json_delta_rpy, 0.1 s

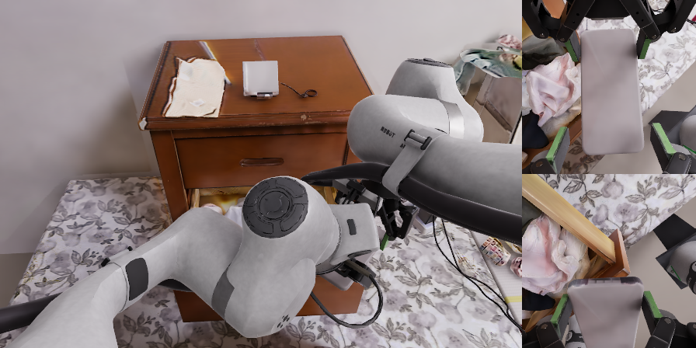R 343 -183 340, -19 15 -97, -64 -77 0, 76. L 267 -118 361, 39 -33 -86, -63 -78 1, 86. Camera -127 -1 942, 73 3 -68, 2 -100 -1

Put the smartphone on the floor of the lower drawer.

{"right": {"grip": 0.41}, "left": {"position": {"x": 0.8, "y": -0.7, "z": -2.2}}}
